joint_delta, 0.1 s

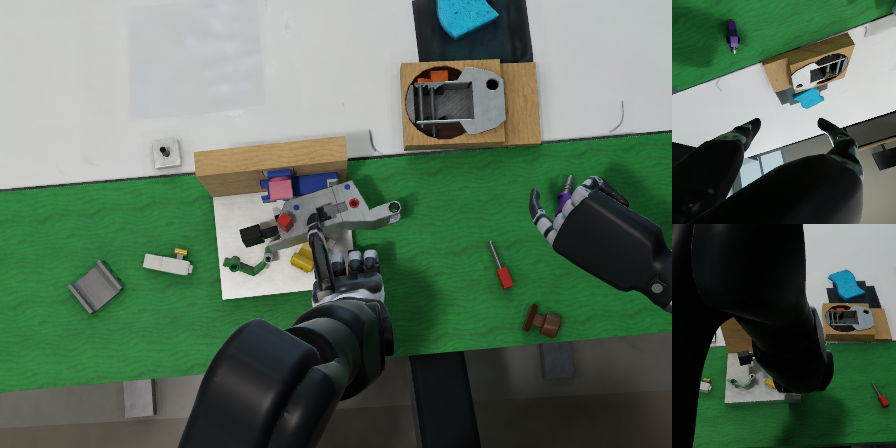R joints -75 -79 97 -18 -48 7 -21, 453 -240 179, 70 7 -72, 17 95 26, 54, tips 6 88 175, 8 159 188, -6 94 121, -25 98 124, -43 98 120. L joints -125 -1 -142 -11 59 -17 -9, 448 39 106, 94 25 -22, -21 -4 -98, 39, tips 4 111 164, 5 173 168, 14 113 108, 34 116 106, 51 119 104. Camera 306 23 1218, 13 -1 -99, -5 -100 0

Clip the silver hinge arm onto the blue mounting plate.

R500500500500500500500506t500500500i500499500l500500500 L503488497491484512463461t500500500i500500500
